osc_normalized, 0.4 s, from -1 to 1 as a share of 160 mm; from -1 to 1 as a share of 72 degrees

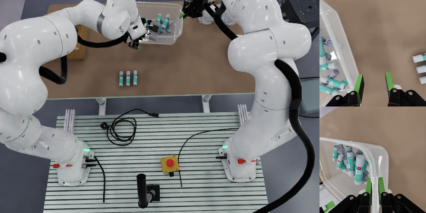R 664 -160 97, 6 64 -77, -7 -77 -64, 15. L 487 66 121, 11 -11 -99, -96 25 -13, 44. Camera -163 -17 1006, 34 -1 -94, -3 -100 0

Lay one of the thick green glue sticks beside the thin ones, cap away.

[0.000, 0.000, 0.000, 0.000, 0.000, 0.000, 1.00, 0.456, -0.346, 0.171, -0.104, 0.070, 0.553, 0.00]
